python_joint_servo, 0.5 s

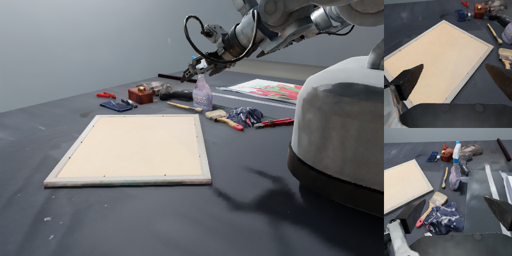R joints -114 71 27 123 12 -13 3, 303 -202 233, 81 14 -57, 16 -99 -2, 101. L joints 115 -73 -28 -122 -11 14 -3, 293 207 219, 80 -13 -59, -15 -99 1, 101. Camera -171 845 383, 56 -75 -36, -80 -60 0
right.servo_j([-1.988, 1.243, 0.468, 2.145, 0.217, -0.226, 0.053])
right.gripper.move(0.101)
left.servo_j([2.011, -1.269, -0.495, -2.130, -0.200, 0.238, -0.052])
left.gripper.move(0.101)

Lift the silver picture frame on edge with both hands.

right.servo_j([-1.531, 1.195, 0.273, 1.987, 0.163, -0.650, -0.042])
right.gripper.move(0.081)
left.servo_j([1.774, -1.277, -0.639, -2.019, -0.481, 0.555, -0.165])
left.gripper.move(0.081)
